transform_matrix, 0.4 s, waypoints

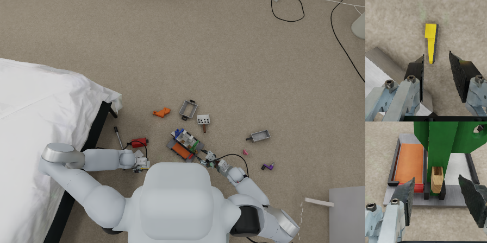R 334 -116 89, 53 69 -50, 79 -62 -1, 51. L 241 248 57, -1 -12 -99, -100 0 1, 30. Camera 43 -14 1495, 34 0 -94, 1 -100 0
right matrix: 0.310 0.788 0.532 0.334 0.388 -0.616 0.686 -0.116 0.868 -0.006 -0.496 0.089; gripper: 0.051
left matrix: 0.000 -1.000 -0.014 0.241 -0.992 0.002 -0.124 0.248 0.124 0.014 -0.992 0.057; gripper: 0.030

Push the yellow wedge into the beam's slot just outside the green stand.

right matrix: 0.310 0.787 0.533 0.334 0.387 -0.617 0.686 -0.116 0.868 -0.006 -0.496 0.089
left matrix: 0.000 -1.000 -0.004 0.243 -0.998 0.000 -0.070 0.248 0.070 0.004 -0.998 0.013; gripper: 0.029
